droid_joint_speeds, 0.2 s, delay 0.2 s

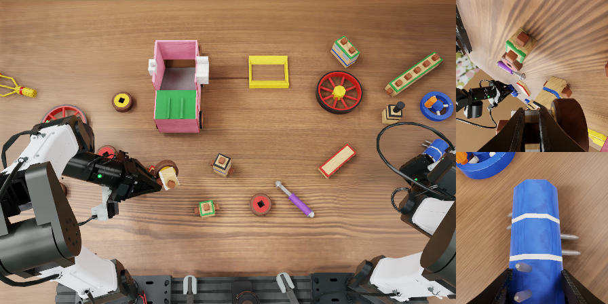R joints -35 94 18 34 -2 18, 277 -443 25, 62 -41 -67, -70 -67 -24, 34. L joints 14 102 54 -71 48 -101, 220 181 95, -12 -80 -59, 72 33 -60, 12. Camera 20 23 905, 32 0 -95, -2 -100 -1

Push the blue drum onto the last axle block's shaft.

[0.12, -0.56, 0.34, -0.89, 0.04, 0.05, 1.00, 0.00, 0.00, 0.00, 0.00, 0.00, 0.00, 1.00]
